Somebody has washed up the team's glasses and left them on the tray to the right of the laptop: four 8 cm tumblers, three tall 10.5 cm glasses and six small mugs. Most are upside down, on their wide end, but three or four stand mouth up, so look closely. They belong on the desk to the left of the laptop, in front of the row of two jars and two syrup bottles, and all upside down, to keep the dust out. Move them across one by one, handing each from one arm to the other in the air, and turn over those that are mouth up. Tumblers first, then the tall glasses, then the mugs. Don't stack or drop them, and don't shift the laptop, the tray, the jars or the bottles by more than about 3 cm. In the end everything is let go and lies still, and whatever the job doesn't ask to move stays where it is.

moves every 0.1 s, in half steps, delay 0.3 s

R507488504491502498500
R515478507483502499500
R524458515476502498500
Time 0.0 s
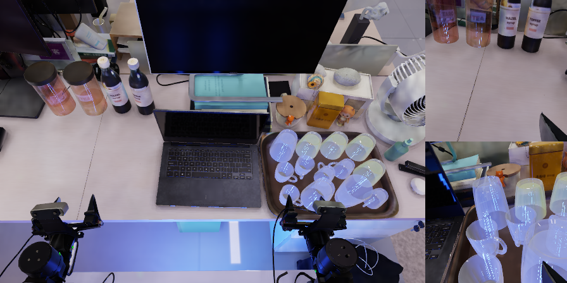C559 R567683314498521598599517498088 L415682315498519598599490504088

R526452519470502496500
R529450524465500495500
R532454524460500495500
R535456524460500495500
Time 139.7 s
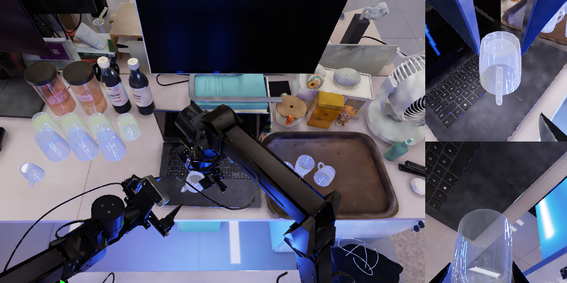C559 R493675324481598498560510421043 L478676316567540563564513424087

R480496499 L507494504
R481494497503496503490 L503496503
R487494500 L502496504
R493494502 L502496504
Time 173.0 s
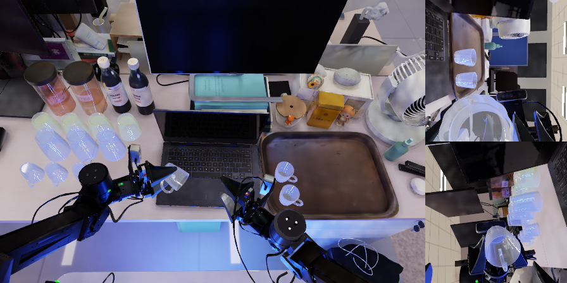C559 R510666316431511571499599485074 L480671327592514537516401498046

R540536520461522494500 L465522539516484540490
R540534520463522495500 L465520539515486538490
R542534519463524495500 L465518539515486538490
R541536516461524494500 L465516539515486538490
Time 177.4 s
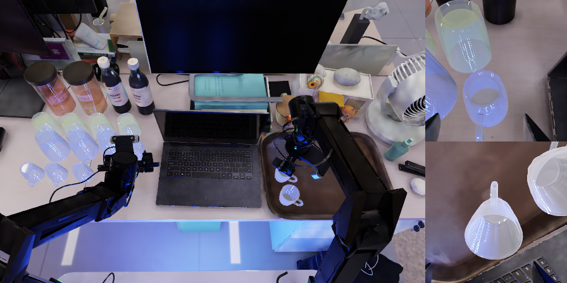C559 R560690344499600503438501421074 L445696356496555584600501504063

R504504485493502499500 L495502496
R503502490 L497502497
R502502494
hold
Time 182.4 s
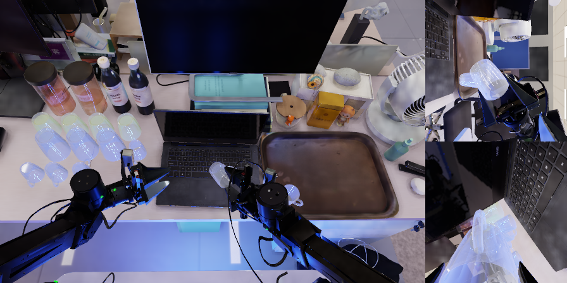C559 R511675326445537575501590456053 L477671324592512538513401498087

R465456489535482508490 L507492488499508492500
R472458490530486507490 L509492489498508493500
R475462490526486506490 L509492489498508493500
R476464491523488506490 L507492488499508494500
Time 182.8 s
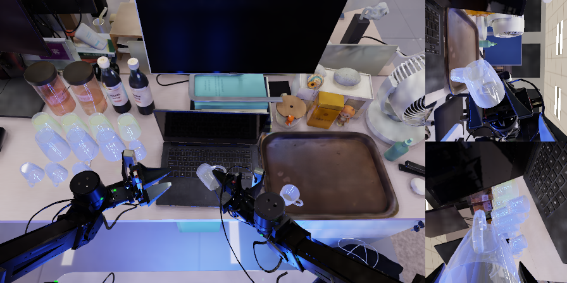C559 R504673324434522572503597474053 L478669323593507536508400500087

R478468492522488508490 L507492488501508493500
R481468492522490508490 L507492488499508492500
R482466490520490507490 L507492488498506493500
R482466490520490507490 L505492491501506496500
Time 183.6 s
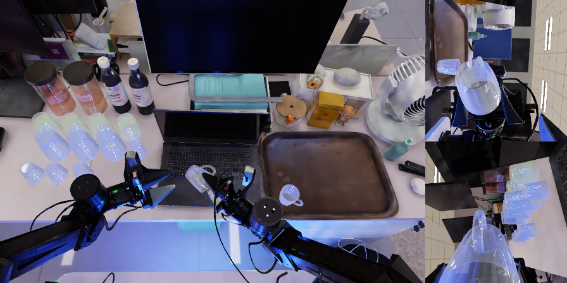C559 R498670321426509567503599490053 L480667320595502532501400503087

R496476499512498505490 L501498496
R497474500511498506490
R498474499511498506490
R497482497507498504490
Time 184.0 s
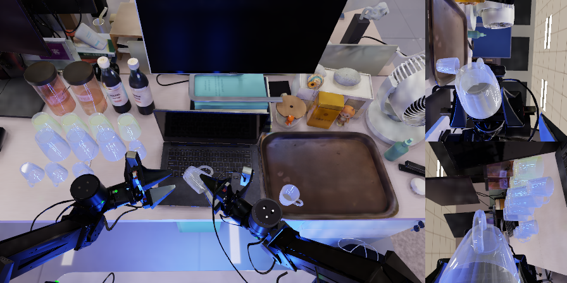C559 R497669320425507565503600493053 L480667320595501531500400503087

R498488499
R500492500
R498494499
R498496499
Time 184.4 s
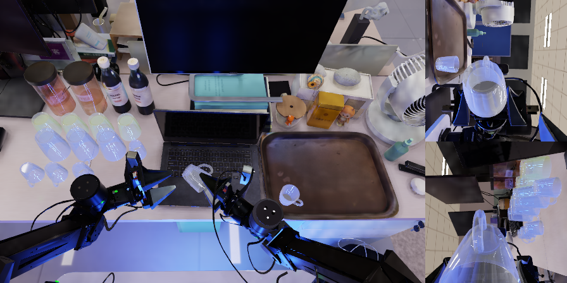C559 R496667320424504565502600496053 L480667320595501530500400502087

hold
hold
hold
L517500504500498500500
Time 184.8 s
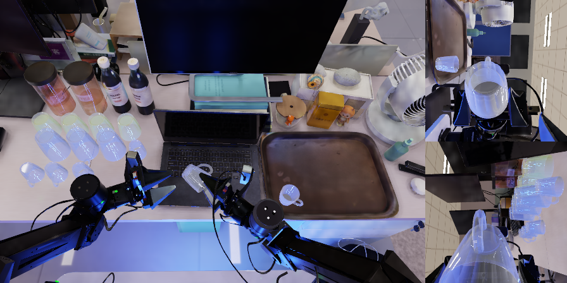C559 R496666320424503565501600497053 L480667320595501530500400502087

L536500509
L548500514
L550500521498494499500
L546500520
L539500519
L527500515
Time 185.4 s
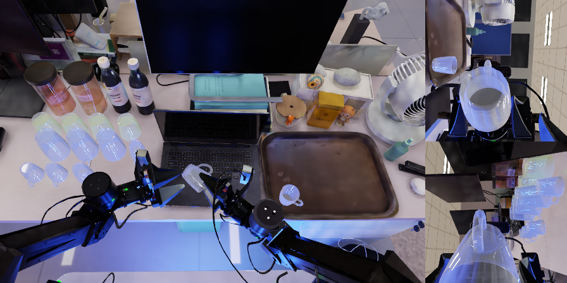C559 R496666320424503565501600497053 L487667321596501529500400502087

L519500511
L508498506498498499460
L502498504500498500460
L499498504500498500460
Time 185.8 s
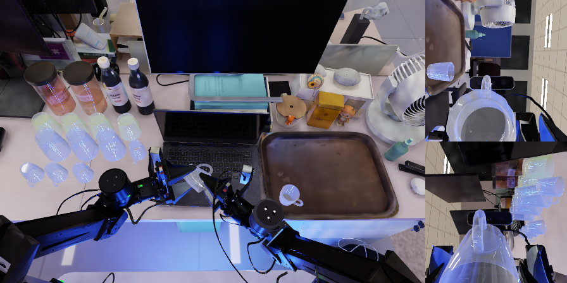C559 R496666320424503565501600497053 L494667323595501530500400502087

L499500504497498500460
L499502502497498500460
L499502502497498500460
L497502503497498500460
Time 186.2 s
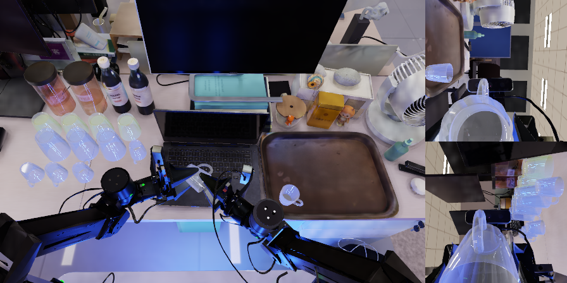C559 R496666320424503565501600497053 L495667324595501530500400502047

R500498500500500500522
R500498500500500500522
R501500498500500500518
R503508500 L501496498
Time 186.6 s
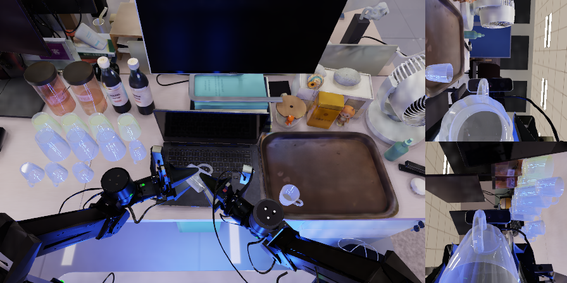C559 R496666320424503565501600497054 L495667324595501530500400502047

R510510491 L488494493
R518510484 L475494490
R531510479497500497500 L459498490504500501490
R538512477494502498500 L451500488505498504490
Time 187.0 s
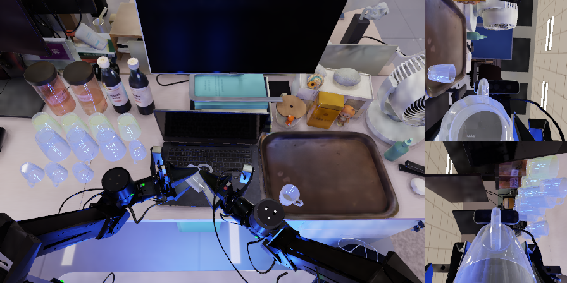C559 R496665320424501565500600498073 L495668324595502531501400504047

R545522480484506494500 L442508491507494514490
R550528487476510491500 L437516497508490522490
R548538496468512489500 L440528507508486530490
R546544501463514488500 L443534512507484535490
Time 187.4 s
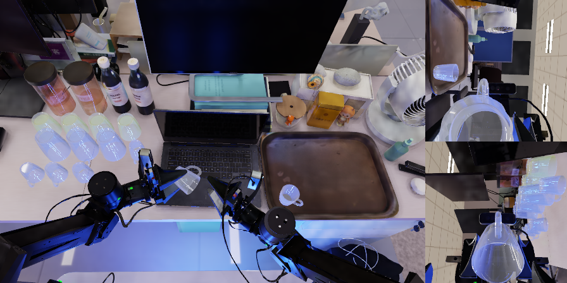C559 R502664315425501566500600498073 L487668323594503534502400503047

R542544506463516488500 L448536516509482536490
R541536510465518489500 L449532520511480537490
R541536510465518489500 L451526522511482537490
R539534509465518489500 L451524522509482539490
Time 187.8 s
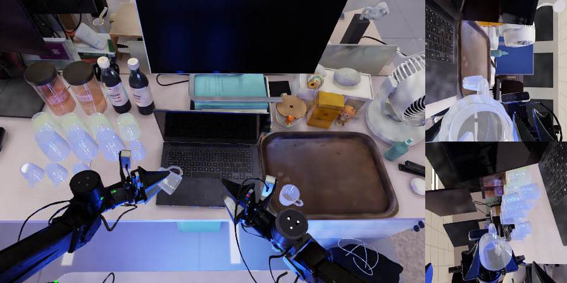C559 R511668314430515570504598483073 L475672324588518544520402500047

R539534509465518489500 L452524520509482539490
R540532508465518489500 L452522520509484539490
R540530505465518489500 L451520522509484539490
R540530505465518489500 L451518522509484539490
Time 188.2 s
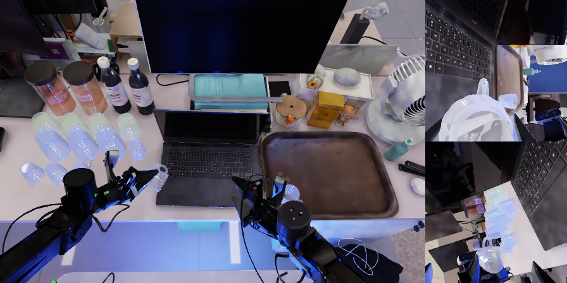C559 R517671316439532572507593464073 L465677328575535556542409499047

R540530505465518489500 L451518522508484540490
R540532502465518489500 L448516522506484539490
R538530501465518489500 L448514522506482539490
R541528500465518489500 L448514522508482538490
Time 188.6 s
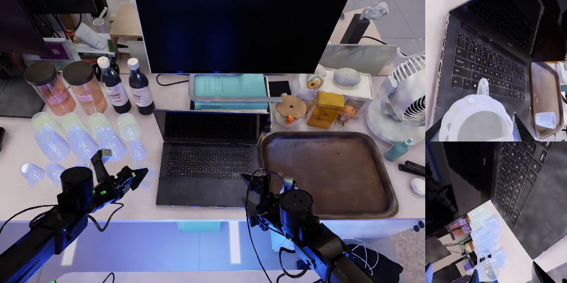C559 R524674318449549570508584447073 L456681331558548566563423501047

R541528500466518490500 L448512522508484540490
R541528498466518490500 L448512522508484540490
R539526496465518489500 L448512522506484539490
R539524496465518489500 L448512522506484539490
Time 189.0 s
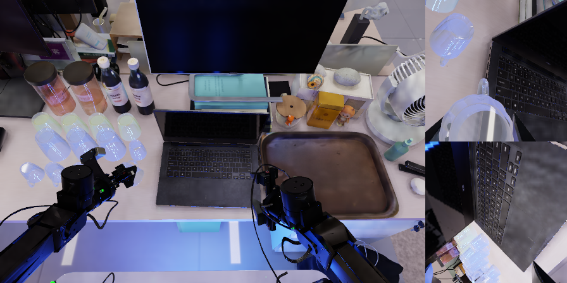C559 R531678320459565565506572431073 L446684335536558573580440508047

R542526496465518489500 L448512522505484541490
R544526495465518489500 L448510522505484541490
R542526493466518490500 L448510525506484539490
R540524492466518490500 L447510526506484539490
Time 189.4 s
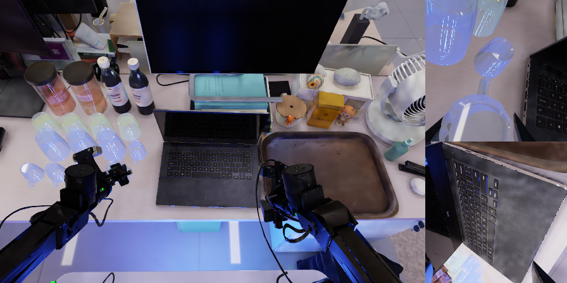C559 R537680321470578555503558419073 L436688338514562577591461515047

R542524490465518489500 L449520527506482539490
R542524490465518489500 L451530527506482539490
R543522489465518489500 L462540523506486531490
R541520488465518489500 L472540521505490522490
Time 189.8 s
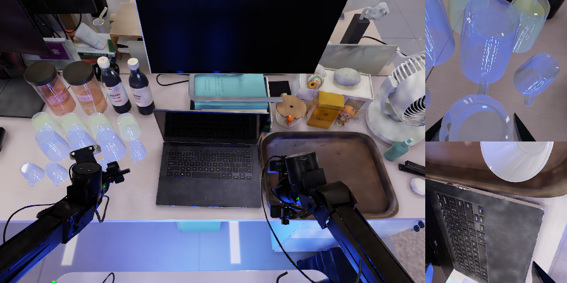C559 R544683322479588542497543410073 L427691342491561579596483524047

R537518487469518490500 L486536514505496512490
R534518487471516491500 L492532509506498505490
R530516486474514491500 L498522506
R527514486475512492500 L498514506
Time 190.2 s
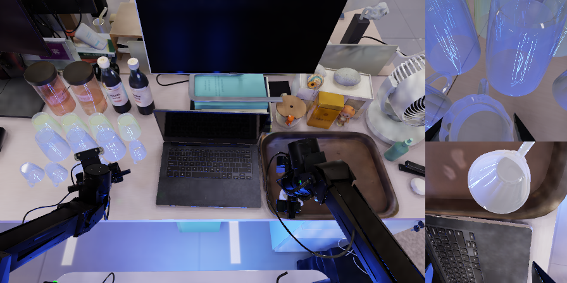C559 R550686323488595527490526404073 L421700345475557578595500530047

R524512484480512493500 L497504503502500501518
R523510485481510495500 L499500502500500503518
R520510485481510495500 L497500500500500503515
R520508485482508493500
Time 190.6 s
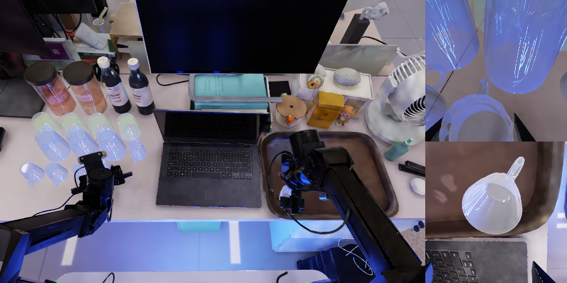C559 R554688323493598516485515402073 L421704346475555579595500530047

R518508484484508494500 L502492488
R518508484484508494500 L505484475
R516508484484508494500 L507480467
R516506484485508496500 L505484465
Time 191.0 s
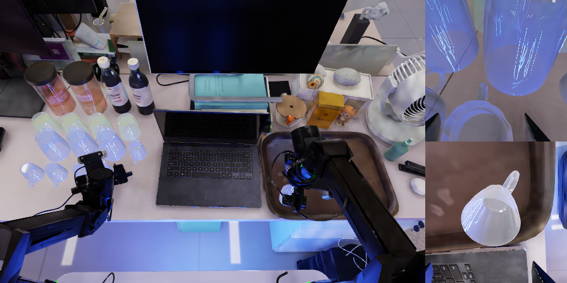C559 R557689324496599510481509402073 L421704346475555580595500530063

R513504485487508497500 L506488468
R511504483487506497500 L502496478
R508504484488504495500 L501498480
R511504483490504497500 L501498480
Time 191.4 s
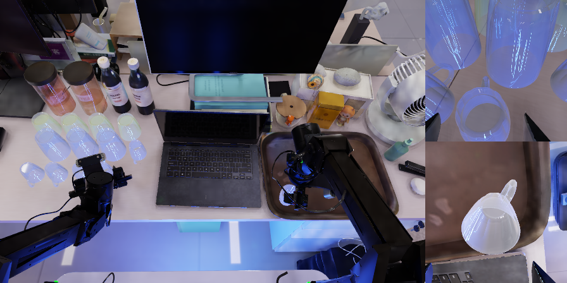C559 R559689324497600505479505402073 L423699341475554581595500530063

R510504485490506497500 L500496482
R510504485490506497500 L500498484
R508506484490504497500 L500498484
R510504482490504497500 L500498484
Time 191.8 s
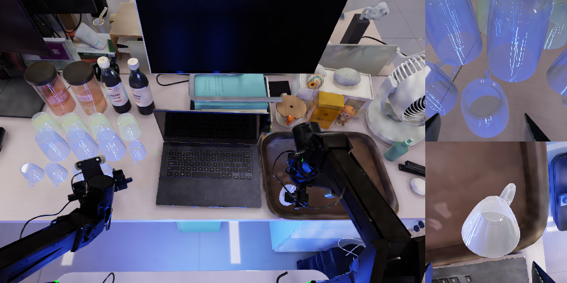C559 R560690324498600503477503403073 L424697338475554580595500530063

R508504484490504497500 L499500486
R508502484490504497500 L498504490
R507502485491504498500 L498506493
R507502485491504498500 L498506496
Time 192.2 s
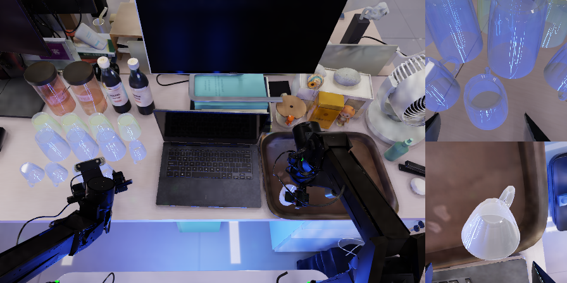C559 R560690324498600502477502403073 L424695336475554580595500530063

R505502488494502498500 L497506497
R504502493 L497504497
R501502496 L498504496
L498504496
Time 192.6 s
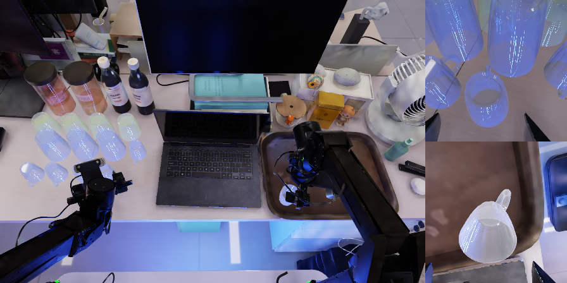C559 R561690323499600500476499403073 L424695336474554580595500530063

L498502499
hold
hold
hold
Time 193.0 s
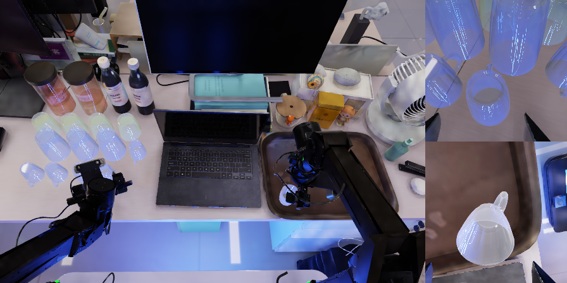C559 R561690323500600499475499403073 L424695336474555580595501531063

hold
R500512500 L506498499499502494500
R501526498 L513498497499504489500
R502534501 L524494496500510482500
R501536506 L531490497498512477500
R499534507 L535490498498514475525
R499530507 L537490497497514472525
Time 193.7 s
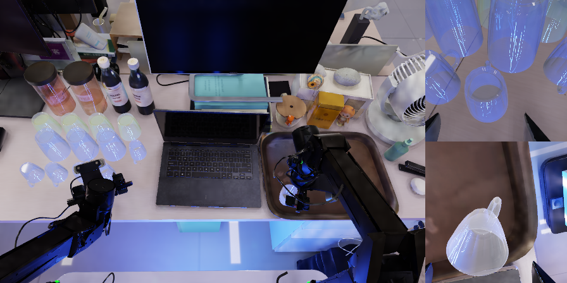C559 R561694321500600497475497403073 L425695335477556580596498529063

R499522507 L538488495497514472513
R501516506 L539486494497514469500
R499508504502500501460 L539486494497516469500
R499504504500500500460 L541484495497516469500
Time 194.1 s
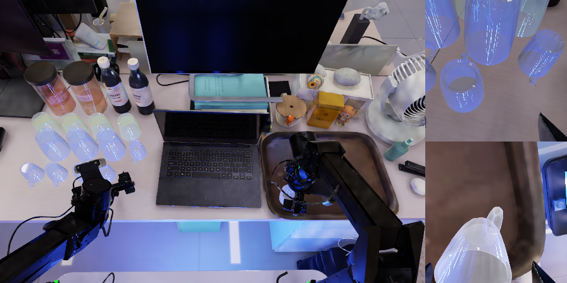C559 R561700321500600497475497403073 L431694334491560580596484523086

R499502504500500500460 L541482495497516472500
R500502503500500500460 L541482495497516472500
R500492503500502500460 L540482492497516469500
R499480502500500500460 L540482492497516469500
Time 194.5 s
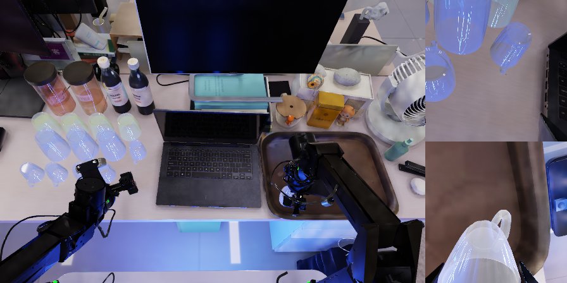C559 R561701321500600498475498403053 L437692333509562578593467516087

R496460502502500501490 L540480492497516469500
R494448501504498501490 L540480492497516469500
R480442502516492506490 L542476493499516470500
R465444502525486508490 L542474493499516470500
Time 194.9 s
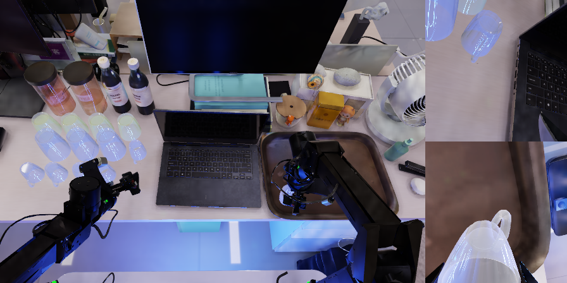C559 R561699322500600498475498403053 L443690331526561575587451510087

R451454503531482513490 L541472495500516469500
R446466505534480513490 L541470495500516469500
R444474511537478512490 L542470493500516469500
R442474514540478515490 L542474490499516470500
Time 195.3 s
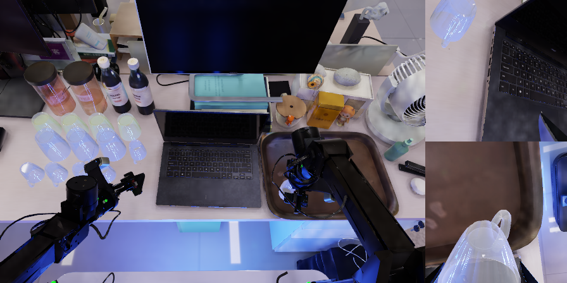C559 R558689321497600508479507403053 L450688329542557571578437505087

R443476515540478515490 L539474491497518469500
R443474515540478515490 L537476489497518469500
R440474515541478513490 L539474488497518469500
R440472515543476515490 L540474486499518470500
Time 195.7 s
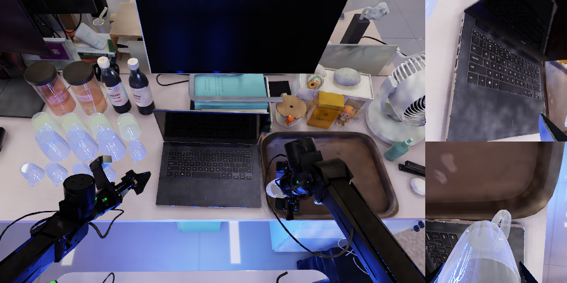C559 R548685321488595528490527404053 L456684328557550566565424501087

R439470517543476515490 L537472487497518472500
R439468517543478515490 L537472487496518471500
R439466517544478516490 L537470487497518469500
R440466515544478516490 L537470484499518470500
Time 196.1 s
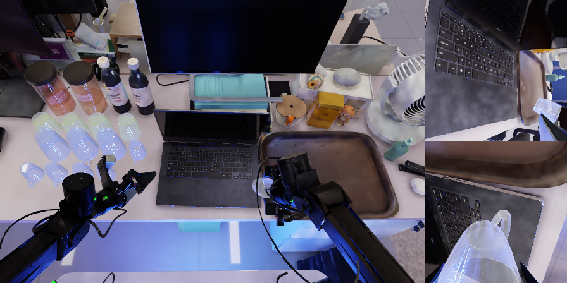C559 R539683321477586546499547412053 L462681327570541559551414499087

R440462515544478516490 L534468484497520472500
R439460514545478514490 L534468484497520472500
R440458513547478516490 L531470484498518475500
R441456511547478516490 L527472486501516477500
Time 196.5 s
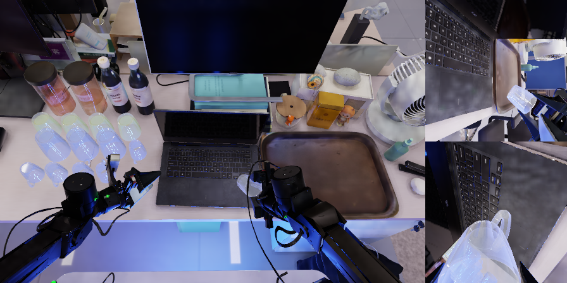C559 R529681321463572559506565424053 L468677325580530552535406499087

R440452510547478516490 L524474486500514482500
R438450509548478517490 L521476487500514482500
R440448507548478517490 L519478487500514484500
R442448504547478518490 L516480487500512487500
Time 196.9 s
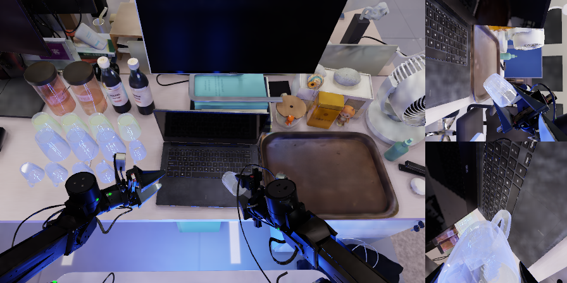C559 R519679322450554568509581442053 L473674323588519544521402500087

R446446502544480516490 L513482487502510488500
R452448499541482516490 L512484489502510488500
R460452498535484514490 L512486489501510490500
R464456496531486513490 L512486489501510490500
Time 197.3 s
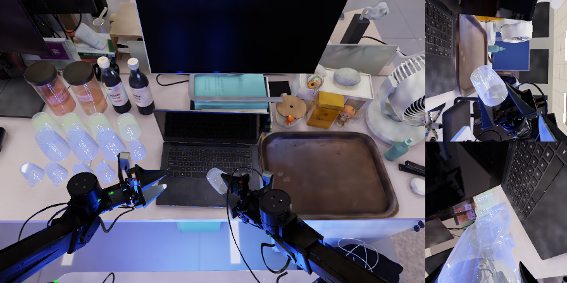C559 R509675322439535571509592463053 L475671322591512540513401501087

R468458497528488510490 L512486489502510491500
R473460495525488510490 L512486489502510491500
R477462496524490509490 L510486488501508493500
R478464495524490509490 L509486489501508493500
